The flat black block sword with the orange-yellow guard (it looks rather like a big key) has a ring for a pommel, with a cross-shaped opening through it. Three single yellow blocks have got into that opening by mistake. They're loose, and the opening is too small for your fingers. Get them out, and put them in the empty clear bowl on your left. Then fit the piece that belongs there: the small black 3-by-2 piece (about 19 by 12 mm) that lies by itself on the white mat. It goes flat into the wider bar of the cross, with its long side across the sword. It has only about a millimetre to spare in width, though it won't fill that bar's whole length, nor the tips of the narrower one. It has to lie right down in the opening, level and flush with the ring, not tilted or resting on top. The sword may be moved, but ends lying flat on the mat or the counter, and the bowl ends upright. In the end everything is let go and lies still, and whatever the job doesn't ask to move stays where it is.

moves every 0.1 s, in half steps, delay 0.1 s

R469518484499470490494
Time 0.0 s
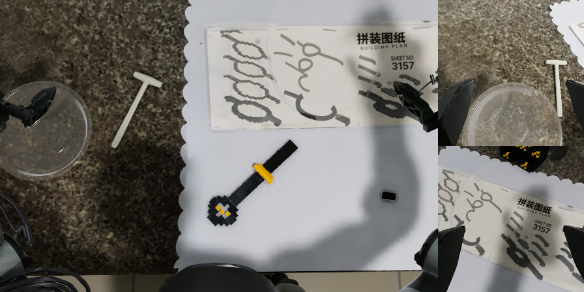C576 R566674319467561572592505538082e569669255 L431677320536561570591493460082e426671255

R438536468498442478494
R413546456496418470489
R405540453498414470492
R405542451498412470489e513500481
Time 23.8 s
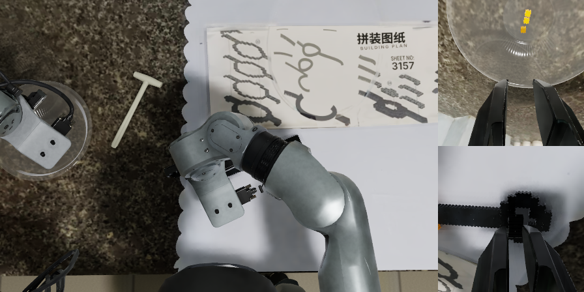C576 R495715291511599504408512462010e526654272 L425694312484596525435509425021e427650254

L510496503
L510496503
L510496503
L510498503
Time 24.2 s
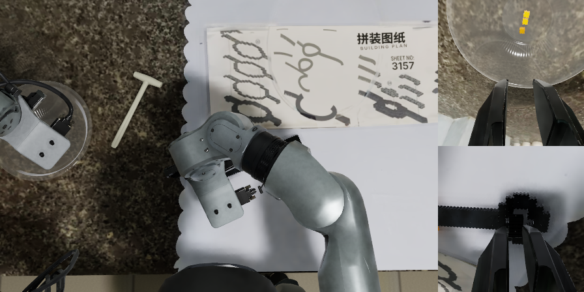C576 R495715291511599503408511463010e526655272 L425694311485596525435509425021e427650254

L506498502
L504498502
hold
hold
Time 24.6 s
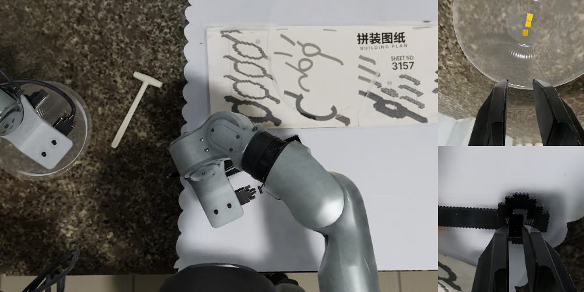C576 R495715291511599503408511463010e526655272 L426694312486596525434510425021e427650254

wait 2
R500504500
R500508500
R500508500
R504508502
R502506502
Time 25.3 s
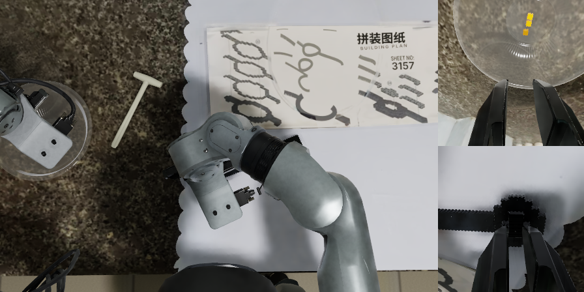C576 R494715290510600502408510463010e525655272 L426694312486596525434510425021e427650254

R500506502
R498504500
R498504500
R498504500
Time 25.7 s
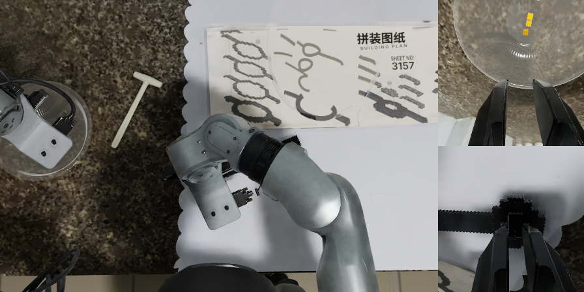C576 R494716290510600502408510463010e525655272 L426694312486596525434510425021e427650254

R498504500
hold
R504502502
R504502502
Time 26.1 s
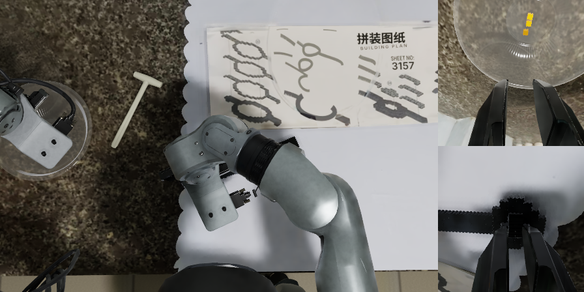C576 R493716290510600502408510463010e524656272 L426694312486596525434510425021e427650254

R504502502
R504502502
hold
hold
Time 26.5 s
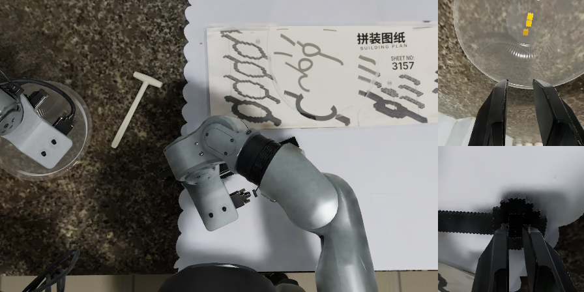C576 R493716290510599502408510463010e524656272 L426694312486596525434510425021e427650254

hold
hold
R500500500502500500514
R500500500502500500507
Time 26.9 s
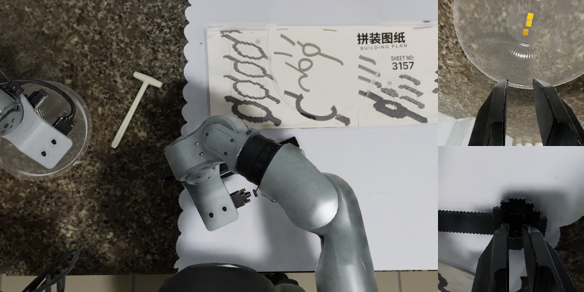C576 R493716290510599503408511463013e524656272 L426694312486596525434510425021e427650254

hold
hold
hold
hold
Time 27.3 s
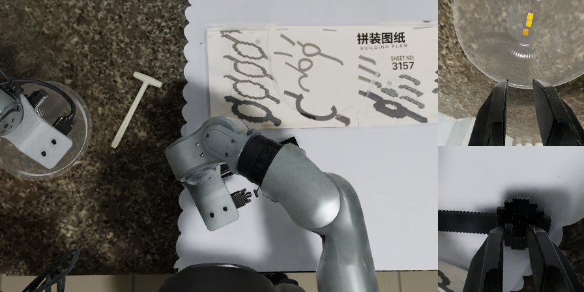C576 R493716290511599504408511463017e525655272 L426694312486596525434510425021e427650254

hold
R498490500
R498480500
R500436500498500502513
R500396498498502502513
R498418496498502502508
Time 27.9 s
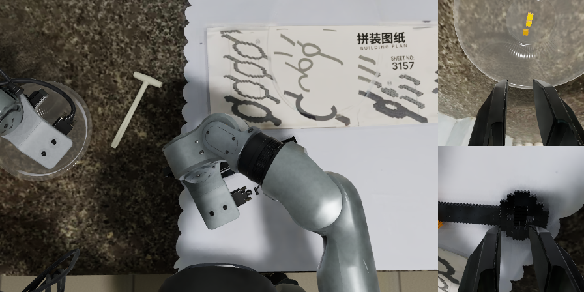C576 R494708291511599505408512463029e525652272 L426694312486596525434510425021e427650254

R497462492
R498492494
R500494498
R500494500
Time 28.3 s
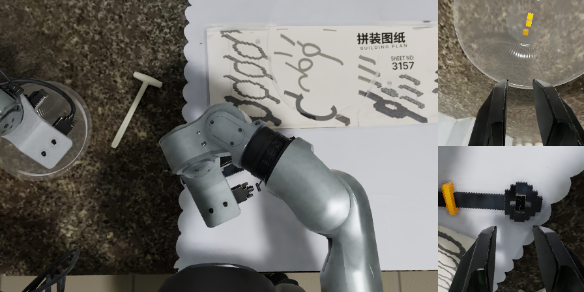C576 R493703290511599504408512463029e525648272 L426694312486596525434510425021e427650254

R498496500
R500496500
R500496502
hold
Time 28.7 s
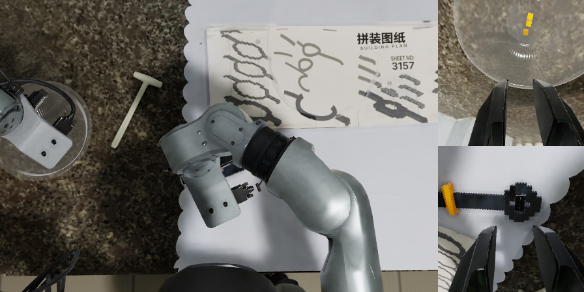C576 R493703290510599503408511463029e526648272 L426694312486596525434510425021e427650254

hold
hold
hold
hold
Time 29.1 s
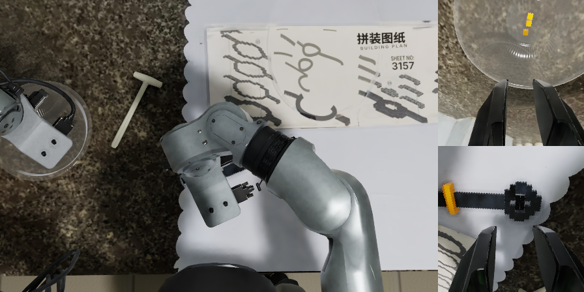C576 R493703290510599503408511463029e526648272 L426694312486596525434510425021e427650254

hold
hold
hold
hold
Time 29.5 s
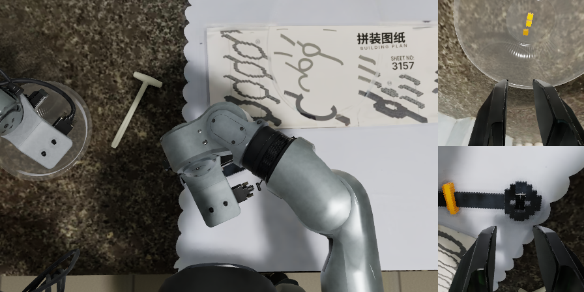C576 R493703290510599503408511463029e526648272 L426694312486596525434510425021e427650254

hold
hold
hold
hold
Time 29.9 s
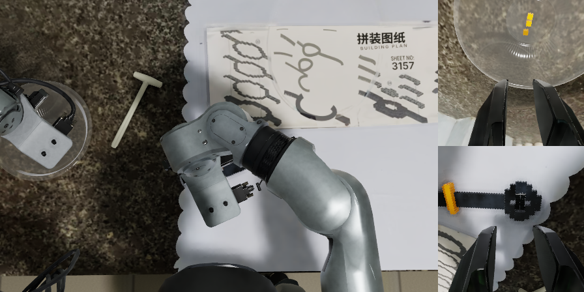C576 R493703290510599503408511463029e526648272 L426694312486596525434510425021e427650254

done
